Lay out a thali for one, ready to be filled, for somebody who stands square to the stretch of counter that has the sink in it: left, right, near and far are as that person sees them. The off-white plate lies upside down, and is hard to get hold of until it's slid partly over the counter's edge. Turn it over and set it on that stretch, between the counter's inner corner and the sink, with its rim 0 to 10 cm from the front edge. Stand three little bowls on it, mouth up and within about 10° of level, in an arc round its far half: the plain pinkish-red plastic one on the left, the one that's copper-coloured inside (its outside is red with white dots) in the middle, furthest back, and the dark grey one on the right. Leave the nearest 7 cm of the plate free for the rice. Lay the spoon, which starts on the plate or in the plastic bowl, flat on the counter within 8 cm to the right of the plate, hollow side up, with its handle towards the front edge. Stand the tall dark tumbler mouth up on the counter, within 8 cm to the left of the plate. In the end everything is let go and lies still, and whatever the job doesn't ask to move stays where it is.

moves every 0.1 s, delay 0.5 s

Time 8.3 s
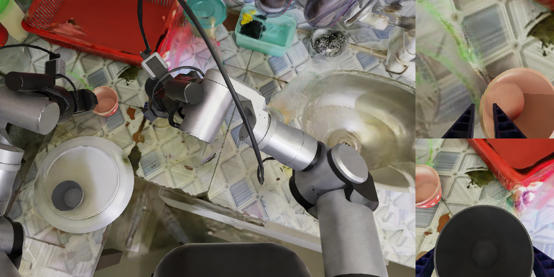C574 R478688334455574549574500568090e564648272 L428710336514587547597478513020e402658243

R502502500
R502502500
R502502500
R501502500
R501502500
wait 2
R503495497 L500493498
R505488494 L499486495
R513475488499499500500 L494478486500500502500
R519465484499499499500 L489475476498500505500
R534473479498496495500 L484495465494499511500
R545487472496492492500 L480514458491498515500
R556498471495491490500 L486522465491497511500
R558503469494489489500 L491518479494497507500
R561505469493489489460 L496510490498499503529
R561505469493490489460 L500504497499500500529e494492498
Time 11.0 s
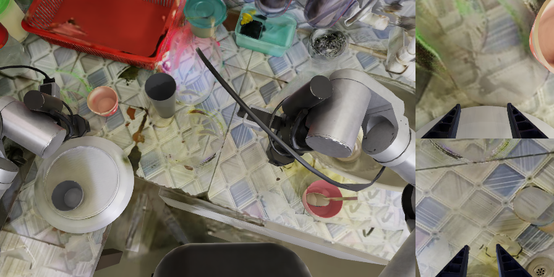C574 R551683294483598508536499593030e609629254 L419711315493594533598500520050e395652238

R554505470492491490500
R547505474493492491500e508477474
R528503484496496495500e504482484
R512501492499499498500
R503500498
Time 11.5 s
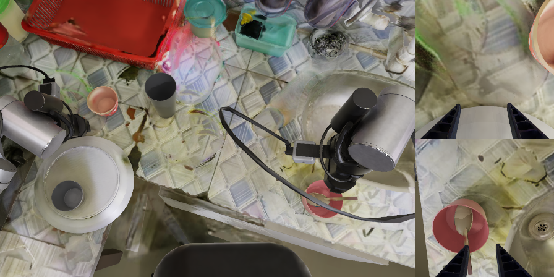C574 R583686277503600492518508598030e621618239 L419711315493594533598500520050e394651238

R502500498
hold
hold
hold
hold
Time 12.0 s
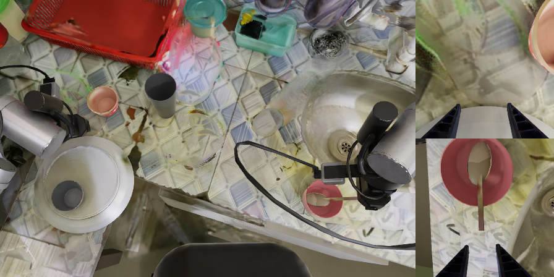C574 R597687271512598486511512599030e624611231 L419711315493594534598500520050e394651238

L501506500
L501514500
L500518499
L499515497
L500510497
L501509495
L501507493
L502506488
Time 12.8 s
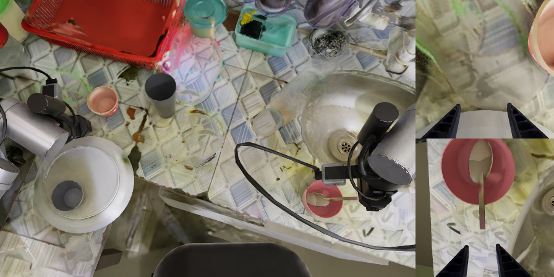C574 R597687270512598486511512599030e624610230 L420714316493594534598500520050e394652237

L502504484
L503504482
L503503481
L502503481
L502504481
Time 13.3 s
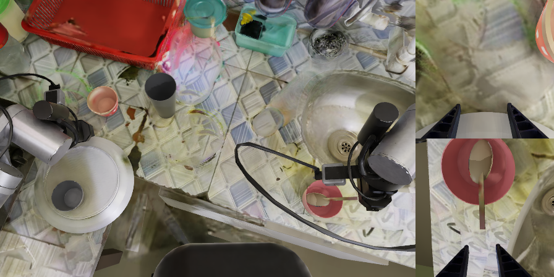C574 R597687270512598486511512599030e624610230 L420717314493593535598500520050e394653235

L501505485498500500500
L501505485
L502504482
L502504480497499499500
L502504480497500499500
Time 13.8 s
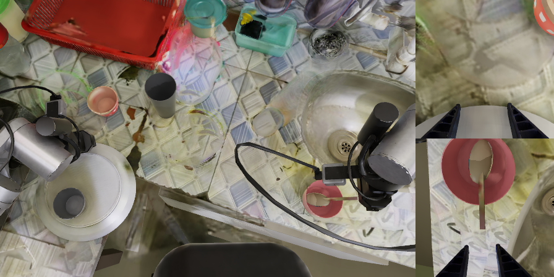C574 R597687270512598486511512599030e624610230 L422717307493593535598500520050e392653230

L502503481
L502502481
L501502484
L500480494
L498459503
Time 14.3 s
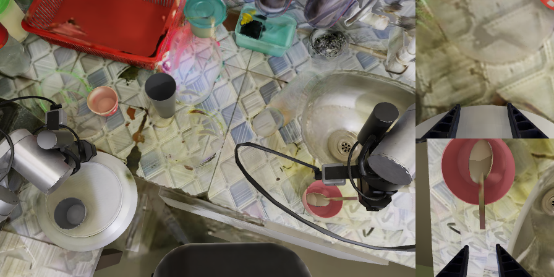C574 R597687270512598486511512599030e624610230 L423717300494594534598499520050e390652226

L497468510
L498491505
L499502499
L499502499
L500500500
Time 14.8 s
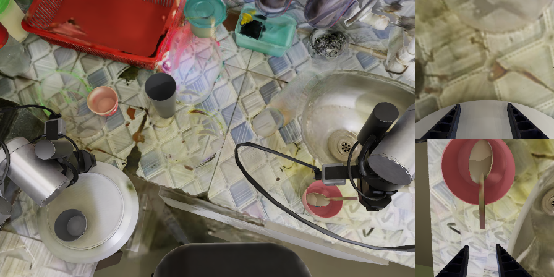C574 R597687270512598486511512599030e624610230 L424709295495595531598499520050e388650224

hold
hold
hold
hold
hold
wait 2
